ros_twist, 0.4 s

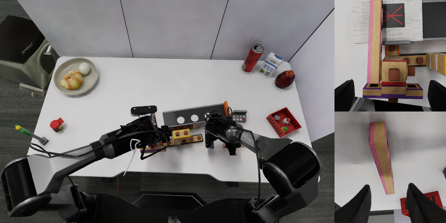R 251 -255 68, 5 -55 -84, 100 3 4, 35. L 218 75 178, 26 3 -96, 15 -99 0, 77. Camera 2 0 859, 42 3 -91, 4 -100 -1

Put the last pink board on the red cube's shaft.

right_twist: {linear: {x: 0.003, y: -0.022, z: -0.015}, angular: {x: -0.19, y: 0.03, z: 0.11}}
right_gripper: {position: 0.036}
left_twist: {linear: {x: 0.000, y: 0.000, z: 0.000}, angular: {x: 0.00, y: 0.00, z: 0.00}}
left_gripper: {position: 0.077}
